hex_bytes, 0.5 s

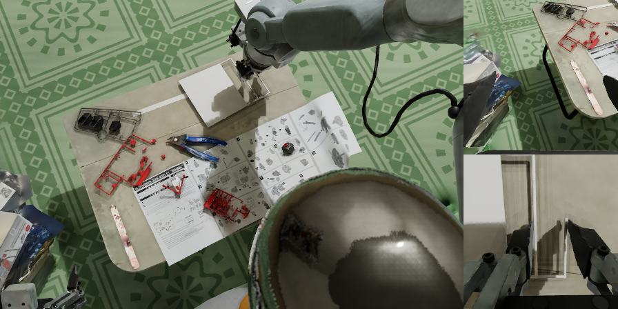R 43 1137 581, -10 98 18, 86 -1 51, 32. L -312 984 141, -5 60 80, 100 -3 8, 92. Camera 1160, 0 94 33, 100 0 0

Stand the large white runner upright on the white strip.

7988107EA7A87F4A00FFF800800800800800800000
